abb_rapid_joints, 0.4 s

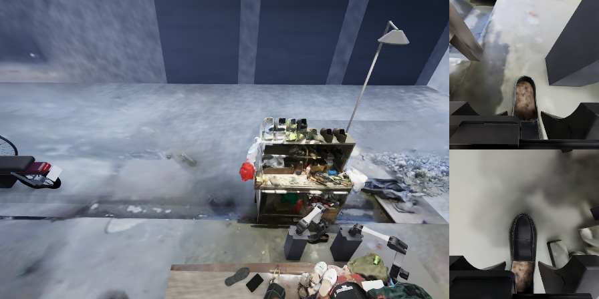R joints -132 167 90 -1 26 62, -312 -537 -223, -46 16 -88, 29 96 2, 73. L joints -52 168 64 49 29 26, 182 -86 -225, -7 -69 -72, -99 -1 10, 74. Camera -1209 934 1946, 81 2 -59, 3 -100 0
T_ROB_R: MoveAbsJ [-131.8,167.1,90.2,-1.0,26.4,61.8], vmax, fine, tool0;
T_ROB_R: g_MoveTo 72.5;
T_ROB_L: MoveAbsJ [-52.2,168.0,64.0,48.7,28.5,26.2], vmax, fine, tool0;
T_ROB_L: g_MoveTo 74.0;

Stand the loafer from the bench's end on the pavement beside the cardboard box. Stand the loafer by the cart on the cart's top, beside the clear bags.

T_ROB_R: MoveAbsJ [-131.9,167.4,90.5,-1.3,27.2,62.0], vmax, fine, tool0;
T_ROB_L: MoveAbsJ [-52.2,168.3,64.0,48.6,28.7,26.9], vmax, fine, tool0;
